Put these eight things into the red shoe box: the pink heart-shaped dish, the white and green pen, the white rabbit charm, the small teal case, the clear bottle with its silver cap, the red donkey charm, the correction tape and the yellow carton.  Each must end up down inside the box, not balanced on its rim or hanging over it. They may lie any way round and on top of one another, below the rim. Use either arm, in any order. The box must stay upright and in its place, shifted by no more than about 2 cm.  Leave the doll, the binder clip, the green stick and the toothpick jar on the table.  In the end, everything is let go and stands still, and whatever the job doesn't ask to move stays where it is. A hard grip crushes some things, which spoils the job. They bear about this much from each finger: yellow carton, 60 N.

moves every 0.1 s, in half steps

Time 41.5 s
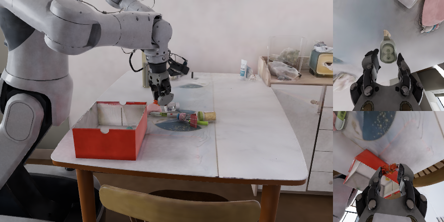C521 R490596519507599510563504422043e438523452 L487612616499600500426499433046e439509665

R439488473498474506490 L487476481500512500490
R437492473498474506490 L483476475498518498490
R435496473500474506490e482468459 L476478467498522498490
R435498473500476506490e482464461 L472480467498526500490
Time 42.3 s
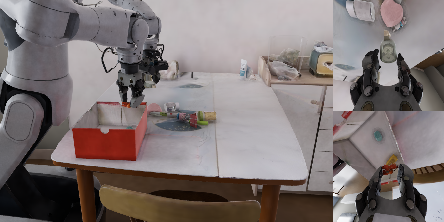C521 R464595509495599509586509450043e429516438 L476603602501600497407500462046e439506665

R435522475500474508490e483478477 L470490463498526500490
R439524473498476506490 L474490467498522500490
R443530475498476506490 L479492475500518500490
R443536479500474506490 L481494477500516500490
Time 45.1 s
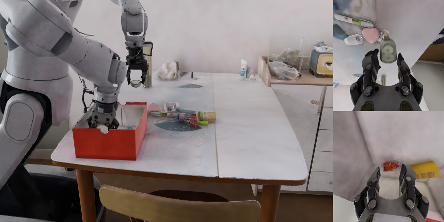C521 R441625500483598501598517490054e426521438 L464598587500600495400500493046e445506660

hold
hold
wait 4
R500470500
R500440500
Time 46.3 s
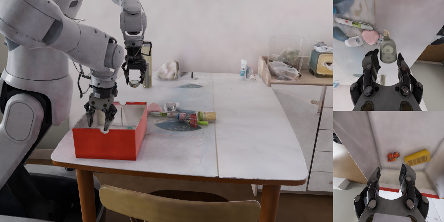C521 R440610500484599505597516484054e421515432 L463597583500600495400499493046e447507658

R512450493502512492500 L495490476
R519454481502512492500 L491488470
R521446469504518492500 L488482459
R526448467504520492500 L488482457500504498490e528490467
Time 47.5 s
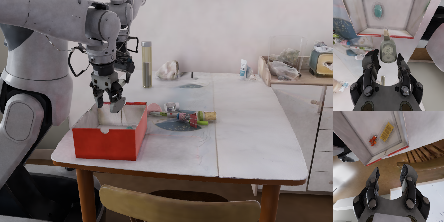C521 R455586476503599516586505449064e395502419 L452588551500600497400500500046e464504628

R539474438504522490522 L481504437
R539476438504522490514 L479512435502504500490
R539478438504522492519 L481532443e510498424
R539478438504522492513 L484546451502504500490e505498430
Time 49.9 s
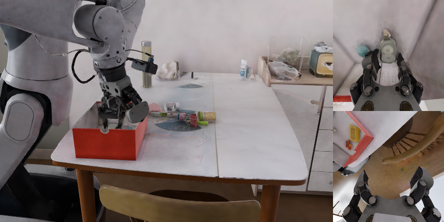C521 R471581448519597518569500427119e386500418 L447626534500600500400500508046e461522600

L498510502
L498504500500502500514
L500502500500502500512
L500502500500500500510
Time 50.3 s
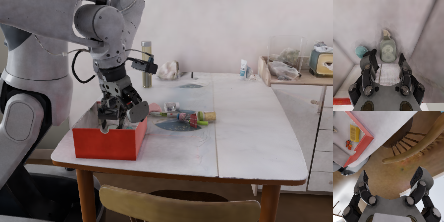C521 R471581448519597518569500427119e386500418 L446627534500600500400500508057e460522600

hold
hold
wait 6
L500468500
L500438500
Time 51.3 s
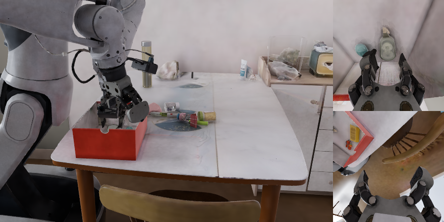C521 R471581448519597518569500427119e386500418 L446624535500600501400500508057e461520601

L504404496
L506388500
L512384503498490500500
L518390507498480500500
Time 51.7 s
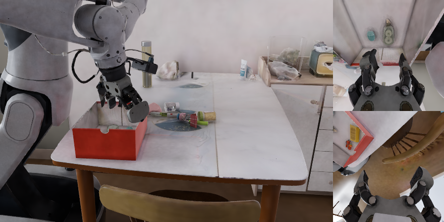C521 R471581448519597518569500427119e386500418 L447603536499600501400499502057e465511607

L521412513496472500500
L523430517496464500500
L529446527498462502500
L535454532498464500500
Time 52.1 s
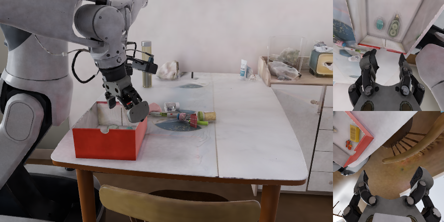C521 R471581448519597518569500427119e386500418 L452590540499600499403499476057e466505616

L540466540498462500500e500464550
L540474542498464502500e498464552
L548482546500464500500
L546490546498462500500
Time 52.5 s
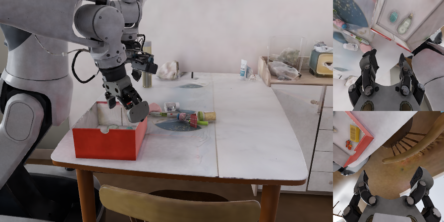C521 R471581448519597518569500427119e386500418 L461585549499600498413498451057e465500627

L546494544496462500500
L544498546498462502500
L542504544498462504500
L544506544498460502500
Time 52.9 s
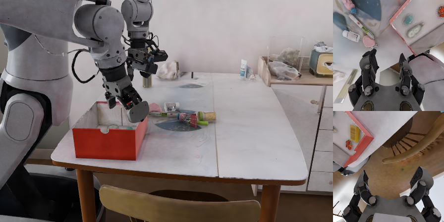C521 R471581448519597518569500427119e386500418 L471585558499600496430496428057e462501637

L544510546498460502500e484500539
L544512544498462502500e482502535
L546514548500462502500
L542516544498462502500
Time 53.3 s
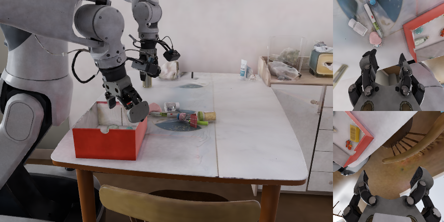C521 R471581448519597518569500427119e386500418 L480588568499600494453495412057e458502644

L542518542498460502500
L540522544498460502500
L540524542498462502500
L540526542498462502500
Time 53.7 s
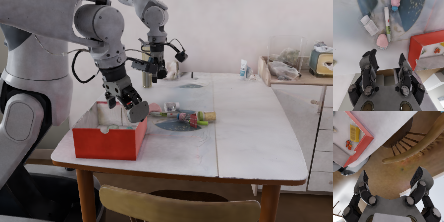C521 R471581448519597518569500427119e386500418 L488593577500600493480493402057e455506649

L540530540498460502500
L538534540498460502500
L532536536498464502500
L529536531498466502500
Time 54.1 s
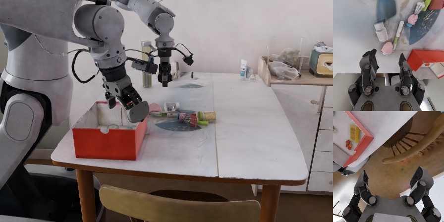C521 R471581448519597518569500427119e386500418 L496600584502600492507492401057e452511651

L521532523498474502500
L513526515498480502500
L510522508500486502500
L510522506500490502500
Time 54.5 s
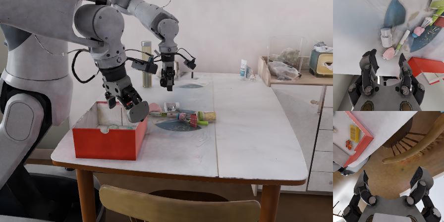C521 R471581448519597518569500427119e386500418 L500605588502600492520492402057e450516651

L510522506498492500500
L508524506498494500500
L502514502
L502512498
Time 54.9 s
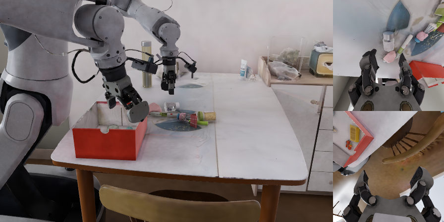C521 R471581448519597518569500427119e386500418 L501609589502600492524492403057e450518650

L504512498498498500500
L502514500
L500510498e508492496
L500508496e508490494
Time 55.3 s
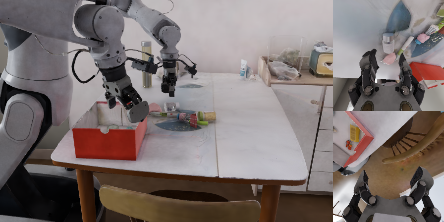C521 R471581448519597518569500427119e386500418 L501612589502600491525491404057e450518649

L502510500
L502512500
L498512498
L498506498
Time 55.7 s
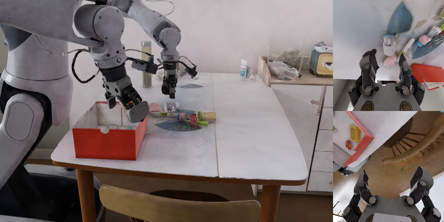C521 R471581448519597518569500427119e386500418 L502614590502600491525491404057e450518648

hold
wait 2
L498524496
L496546494
L492556494
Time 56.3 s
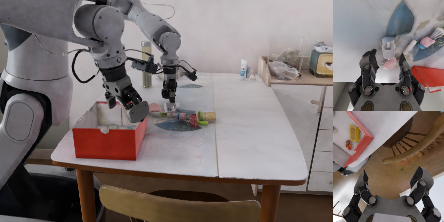C521 R471581448519597518569500427119e386500418 L501619589503600491525491404057e450521646

L494554494
L498542496
L498532500
L500516500502498500460
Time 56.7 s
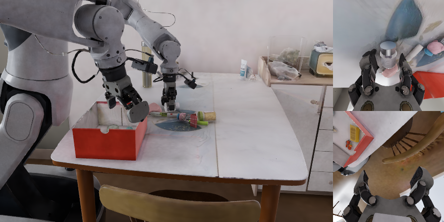C521 R471581448519597518569500427119e386500418 L501627588502600491525491404051e450525643

L498506500502498500460
L500500498500500500460
L500500498498500500460
L500500498498500500460
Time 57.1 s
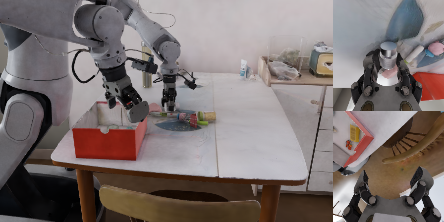C521 R471581448519597518569500427119e386500418 L501627588502600491525491404041e450525643

L500500500500500500460
L500488500
L500478500
L502456500
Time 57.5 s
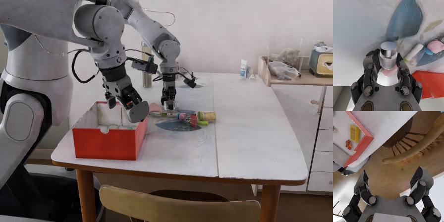C521 R471581448519597518569500427119e386500418 L500625588502600492526492404041e450524644

L504442498
L506432496
L506430496
L506456498
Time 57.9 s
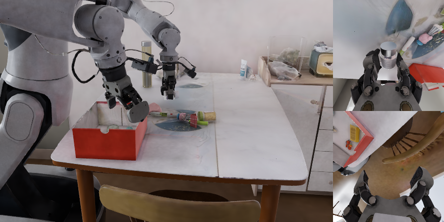C521 R471581448519597518569500427119e386500418 L501613588502600492525492404041e451519648

L506482498
hold
hold
L493476488500504500490
L487454477500506500490
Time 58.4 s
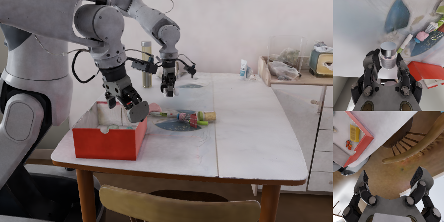C521 R471581448519597518569500427119e386500418 L500609587501600492524492403041e451517648

L482450461498516496490
L474458455498524496490
L466466448500530496490
L467470444500534494490
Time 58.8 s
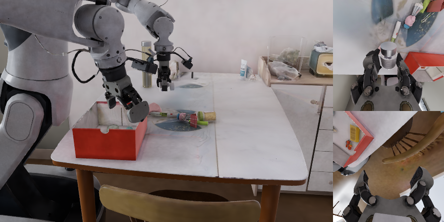C521 R471581448519597518569500427119e386500418 L494601578503600491507491401041e453513648

L465474440500536496490
L463478442500534496490
L465480440500534494490
L463484440500536496490e524478467
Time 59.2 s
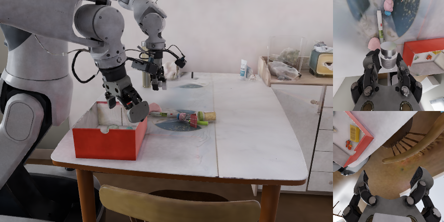C521 R471581448519597518569500427119e386500418 L486597566503599490482491402041e457510642

L463486438498536496490
L463488440500534496490
L461492440500536496490
L461494438500536494490
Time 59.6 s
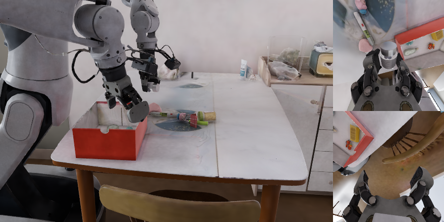C521 R471581448519597518569500427119e386500418 L479595553504599489458491410041e462507634

L461496440500534494490
L459498440500536496490
L461502440500536496490
L465506440500534496490
